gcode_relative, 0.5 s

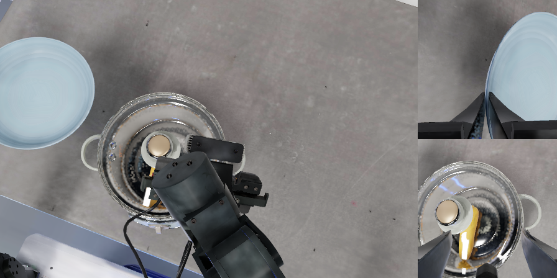R 292 20 252, 47 29 -83, 19 -95 -23, 69. L 310 415 235, 40 -40 -82, 12 -86 49, 4. Camera 204 -27 806, 24 9 -97, 33 -94 0

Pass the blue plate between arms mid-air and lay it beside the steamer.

T1 G91 G1 X-1.1 Y20.0 Z-6.7 A-3.1 B-2.6 C1.2 S70.0
T2 G91 G1 X-0.3 Y42.7 Z-30.9 A0.3 B-0.4 C1.2 S0.0
